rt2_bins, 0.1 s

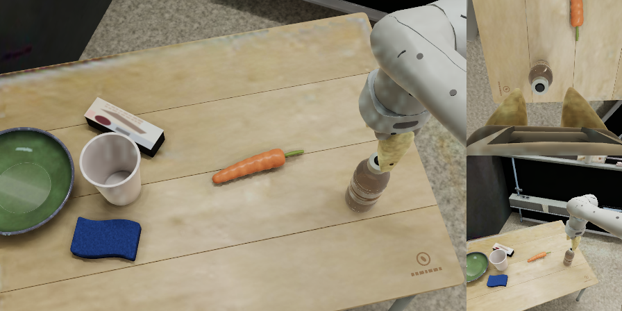R 589 -159 218, 1 0 -100, 97 26 1, 67. Camera 155 23 1071, 42 4 -91, 9 -100 0

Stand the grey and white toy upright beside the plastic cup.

0 128 128 123 128 128 128 140
